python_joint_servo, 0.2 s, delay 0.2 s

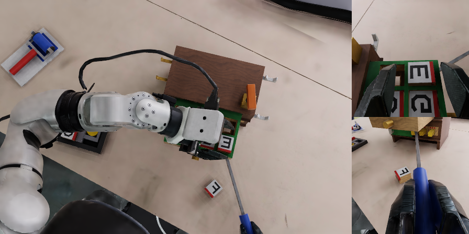R joints 37 -56 2 -16 46 -27 38, 160 -170 72, 66 71 -24, 71 -70 -10, 16. L joints -57 40 -38 -23 -53 54 -15, 272 -54 122, 24 -83 -51, -96 -28 0, 47. Camera 146 -27 832, 17 10 -98, 50 -87 0
right.servo_j([0.651, -0.982, 0.030, -0.285, 0.799, -0.471, 0.660])
right.gripper.move(0.016)
left.servo_j([-0.993, 0.695, -0.663, -0.396, -0.918, 0.939, -0.254])
left.gripper.move(0.047)

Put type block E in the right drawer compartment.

right.gripper.move(0.000)
left.servo_j([-0.980, 0.676, -0.682, -0.381, -0.896, 0.916, -0.256])
left.gripper.move(0.048)
